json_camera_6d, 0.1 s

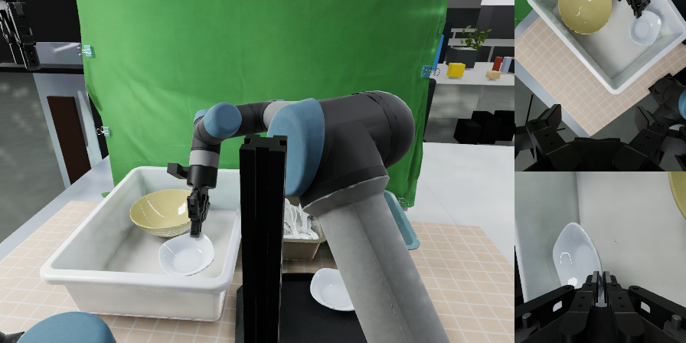R -152 144 841, -9 98 -19, 11 20 97, 6. L -418 -197 617, 2 90 44, 67 32 -67, 85. Camera 630, 0 -90 -44
{"right": {"position": [-0.152, 0.144, 0.841], "rotation": [-0.990, -0.064, 0.127, 0.112, 0.201, 0.973], "gripper": 0.006}, "left": {"position": [-0.418, -0.197, 0.617], "rotation": [0.740, -0.310, 0.597, 0.673, 0.319, -0.668], "gripper": 0.085}}

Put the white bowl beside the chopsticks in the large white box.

{"right": {"position": [-0.157, 0.178, 0.853], "rotation": [-0.990, -0.063, 0.129, 0.114, 0.203, 0.972], "gripper": 0.000}, "left": {"position": [-0.418, -0.197, 0.617], "rotation": [0.740, -0.310, 0.597, 0.672, 0.320, -0.667], "gripper": 0.085}}
